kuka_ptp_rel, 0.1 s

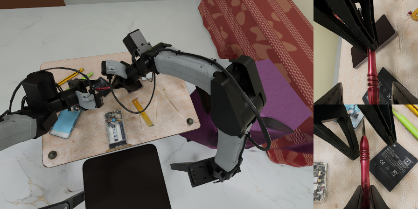R joints 27 121 89 -32 -39 -53, 387 1 87, 3 71 -70, 100 -3 1, 9. L joints -20 107 48 27 36 74, 390 61 86, 44 -79 -43, -69 1 -73, 51. Camera 91 -22 614, 33 -21 -92, -25 -96 12

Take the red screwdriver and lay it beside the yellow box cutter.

R: PTP_REL {A1 -0.06, A2 0.06, A3 0.08, A4 -0.07, A5 -0.06, A6 -0.06}
R: GRIP(0.0)
L: GRIP(52.3)
